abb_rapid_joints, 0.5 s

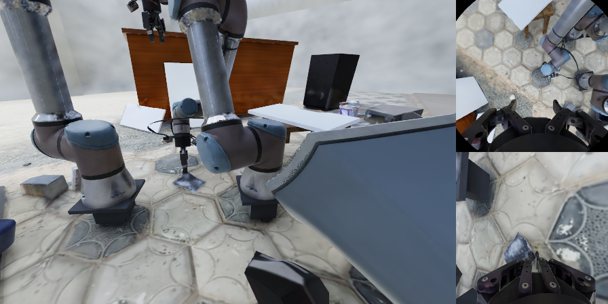R joints 114 -65 125 -125 -82 107, 258 51 41, -43 -5 -90, 90 10 -43, 11. L joints 65 -88 65 -69 -92 -100, 491 156 595, 3 -3 -100, -97 26 -4, 87. Camera -532 -89 479, 91 -7 -40, -8 -100 0
T_ROB_R: MoveAbsJ [113.9,-65.4,124.9,-125.5,-82.2,106.9], vmax, fine, tool0;
T_ROB_R: g_MoveTo 10.5;
T_ROB_L: MoveAbsJ [64.7,-88.1,64.6,-68.6,-91.5,-99.8], vmax, fine, tool0;
T_ROB_L: g_MoveTo 86.9;

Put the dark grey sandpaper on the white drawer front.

T_ROB_R: MoveAbsJ [113.8,-70.6,123.8,-119.3,-82.2,106.8], vmax, fine, tool0;
T_ROB_R: g_MoveTo 0.0;
T_ROB_L: g_MoveTo 87.6;
